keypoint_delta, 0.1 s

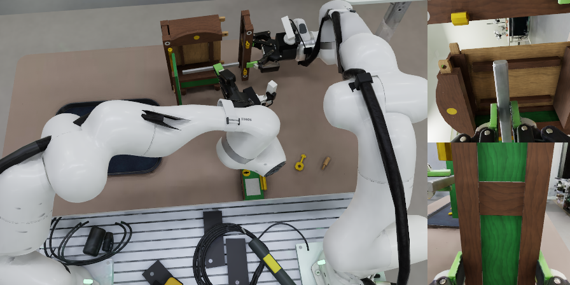R 82 1035 800, -99 0 -16, -16 -1 99, 73. L 3 966 692, -41 1 91, 1 100 -1, 12. Camera 1156, -1 90 43, 100 1 0

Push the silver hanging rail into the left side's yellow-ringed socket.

R500500500494500540506500460 L499502507502486501502510500
